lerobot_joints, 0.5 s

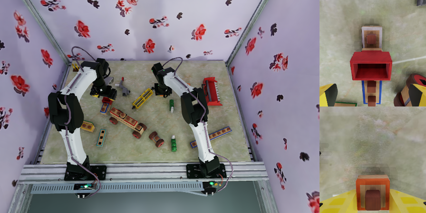R joints 26 136 116 -59 4 26, 454 -91 29, 18 2 -98, 1 -100 -2, 30. L joints -10 119 103 -75 -1 3, 393 237 92, -1 1 -100, -22 -98 -1, 78. Camera -121 -44 912, 48 -3 -88, -2 -100 2
{"right_j1.pos": 26.2, "right_j2.pos": 136.3, "right_j3.pos": 115.6, "right_j4.pos": -59.5, "right_j5.pos": 3.6, "right_j6.pos": 25.6, "right_grip.pos": 33, "left_j1.pos": -10.0, "left_j2.pos": 119.1, "left_j3.pos": 103.5, "left_j4.pos": -74.7, "left_j5.pos": -0.7, "left_j6.pos": 2.8, "left_grip.pos": 84}

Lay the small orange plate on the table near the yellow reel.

{"right_j1.pos": 35.4, "right_j2.pos": 129.4, "right_j3.pos": 111.1, "right_j4.pos": -63.0, "right_j5.pos": 8.4, "right_j6.pos": 46.9, "right_grip.pos": 0, "left_j1.pos": -10.0, "left_j2.pos": 119.1, "left_j3.pos": 103.5, "left_j4.pos": -74.7, "left_j5.pos": -0.7, "left_j6.pos": 2.8, "left_grip.pos": 84}
